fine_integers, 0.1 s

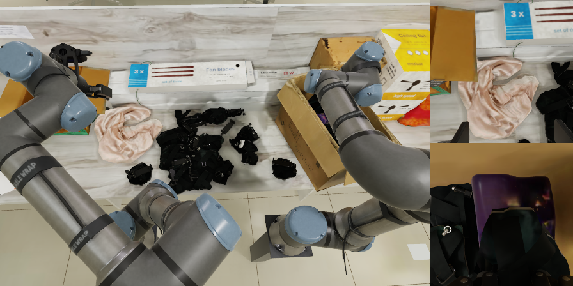R 485 -476 198, 11 9 -99, 97 21 13, 27. L 376 366 402, 46 -1 -89, -1 -100 1, 88. Camera -150 11 1007, 50 -3 -87, -4 -100 2
48451,-47556,19845,19401,24198,2245,2715,37569,36648,40226,30452,-74,7389,8756

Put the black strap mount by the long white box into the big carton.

48475,-47405,14715,19401,24203,2225,2,37569,36648,40231,30452,-74,7390,8760
